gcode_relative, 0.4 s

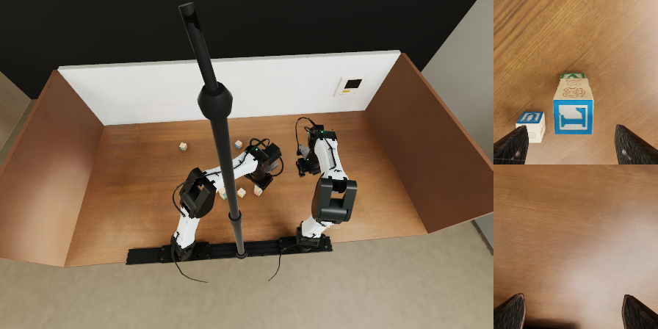R 266 -292 160, -1 0 -100, 15 -99 0, 61. L 260 -82 119, 9 -8 -99, -70 -72 -1, 61. Camera -171 0 995, 52 -3 -86, -7 -100 0

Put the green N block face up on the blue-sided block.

T1 G91 G1 X0.0 Y0.0 Z0.0 A0.0 B0.0 C0.0 S62.0
T2 G91 G1 X65.0 Y-32.4 Z-32.7 A-3.9 B-4.7 C13.1 S62.0
